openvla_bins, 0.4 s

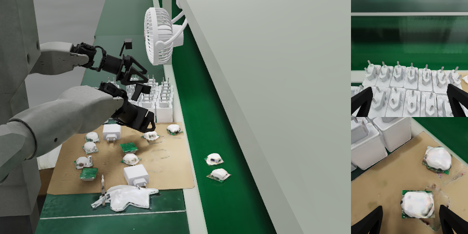R -98 26 1362, 42 38 83, 80 27 -53, 66. L -109 -144 1517, 92 30 23, 8 44 -89, 89. Camera 678, 0 -90 -44

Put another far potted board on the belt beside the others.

128 128 127 128 128 128 192 128 128 128 128 128 128 252
